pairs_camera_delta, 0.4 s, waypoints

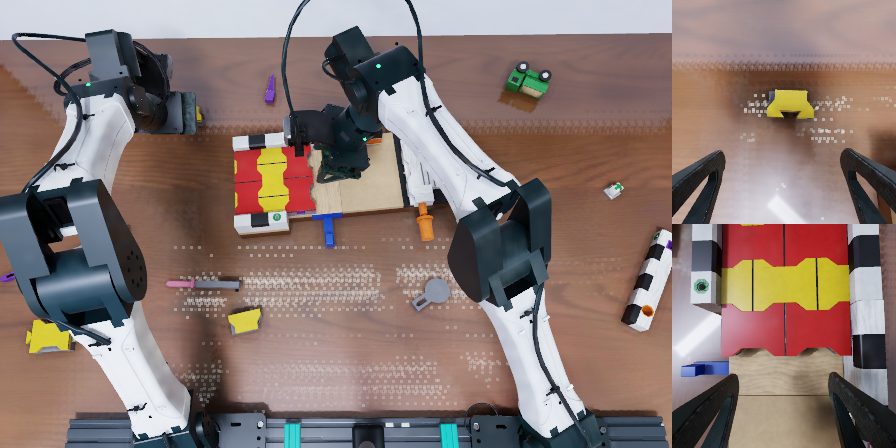R -23 -102 785, -47 37 80, -9 -92 37, 63. L -296 -192 838, 1 -17 99, 100 0 -1, 84. Camera 794, -2 -35 -93

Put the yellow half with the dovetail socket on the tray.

R: position x=-1 y=-3 z=-8 rotation rx=+0.9 ry=-0.7 rz=+0.0 grip=-1 | L: position x=+9 y=-6 z=+19 rotation rx=-0.3 ry=+1.2 rz=+1.6 grip=+1
